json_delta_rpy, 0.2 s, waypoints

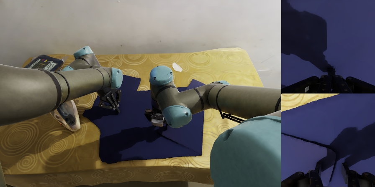R 449 -9 27, 0 0 -100, 21 98 0, 43. L 533 197 23, -33 -37 -87, 74 -67 0, 0. Camera 15 10 775, 63 8 -77, 4 -100 -7

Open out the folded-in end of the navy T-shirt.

{"right": {"position": {"x": 0.1, "y": 0.0, "z": -2.6}, "rotation": {"roll": 0.0, "pitch": 0.1, "yaw": -0.1}, "grip": 0.48}, "left": {"position": {"x": -0.1, "y": 0.0, "z": -1.7}}}
